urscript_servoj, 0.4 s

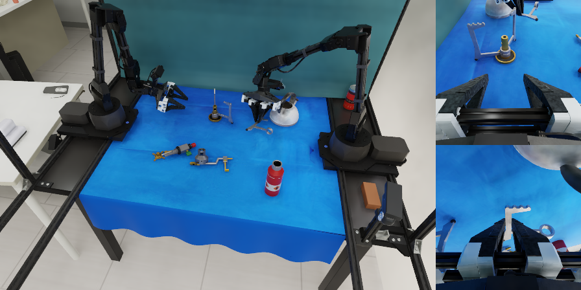R joints -27 13 22 19 63 82, 98 -132 50, -32 1 -95, -44 -89 14, 9. L joints 52 14 73 50 -71 -2, 127 185 79, 5 -95 -30, -100 -5 -1, 55. Camera -819 -128 792, 70 13 -70, 17 -99 -1
servoj([-0.4659, 0.2206, 0.3903, 0.3284, 1.0931, 1.4233]) # right
rq_move(212) # right
servoj([0.9069, 0.2512, 1.2723, 0.8792, -1.2366, -0.0284]) # left
rq_move(3) # left

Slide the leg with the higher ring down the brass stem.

servoj([-0.4652, 0.2009, 0.3768, 0.3238, 1.1036, 1.4317]) # right
rq_move(255) # right
